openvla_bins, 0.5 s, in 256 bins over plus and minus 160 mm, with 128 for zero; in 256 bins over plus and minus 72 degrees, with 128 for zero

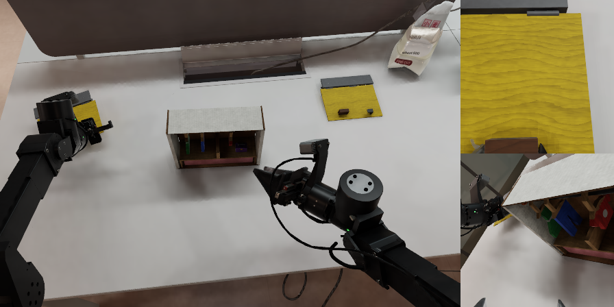R 67 35 640, -78 -41 48, 54 -5 84, 39. L -369 -53 838, -19 -21 96, 94 -32 11, 26. Camera 756, 0 -50 -87

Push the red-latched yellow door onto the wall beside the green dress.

88 125 140 107 122 150 78 158 147 92 143 152 112 0
